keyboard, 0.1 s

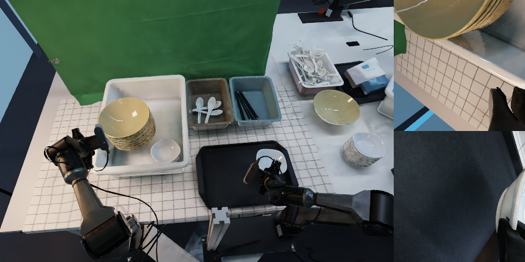R 272 894 365, 13 76 63, 44 -62 65, 3. L -406 736 399, -16 86 49, 34 51 -79, 16. Camera 990, -1 84 54, 100 2 0

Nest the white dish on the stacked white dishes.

R> a15 r10 w3 q2 x3
